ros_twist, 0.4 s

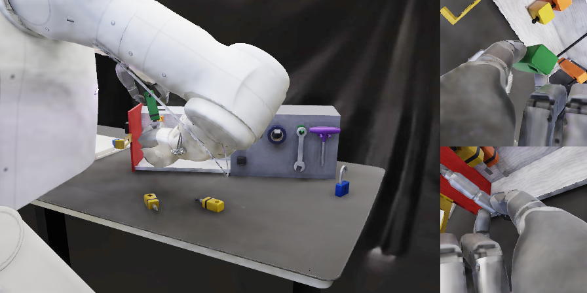R 382 -84 97, 80 60 -8, 60 -78 18, 10, tips -39 -91 192, -37 -105 191, -23 -77 97, -3 -80 91, 15 -86 82. L 400 -43 202, 46 27 -85, 54 -84 3, 23, tips -41 83 196, -41 114 196, -20 77 100, 0 78 93, 19 82 85. Camera -416 -695 397, 84 46 -29, 48 -87 0

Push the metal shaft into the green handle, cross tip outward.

right_twist: {linear: {x: 0.001, y: 0.006, z: 0.012}, angular: {x: 0.00, y: 0.00, z: 0.00}}
right_gripper: {position: 0.000}
right_thumb: {thumb_x: 0.000, thumb_y: 0.000, thumb_z: 0.000}
right_index: {index_x: 0.000, index_y: 0.000, index_z: 0.000}
right_middle: {middle_x: 0.000, middle_y: 0.000, middle_z: 0.000}
right_ring: {ring_x: 0.000, ring_y: 0.000, ring_z: 0.000}
right_little: {little_x: 0.000, little_y: 0.000, little_z: 0.000}
left_twist: {linear: {x: 0.000, y: 0.000, z: 0.000}, angular: {x: 0.00, y: 0.00, z: 0.00}}
left_gripper: {position: 0.000}
left_thumb: {thumb_x: 0.000, thumb_y: 0.000, thumb_z: 0.000}
left_index: {index_x: 0.000, index_y: 0.000, index_z: 0.000}
left_middle: {middle_x: 0.000, middle_y: 0.000, middle_z: 0.000}
left_ring: {ring_x: 0.000, ring_y: 0.000, ring_z: 0.000}
left_little: {little_x: 0.000, little_y: 0.000, little_z: 0.000}
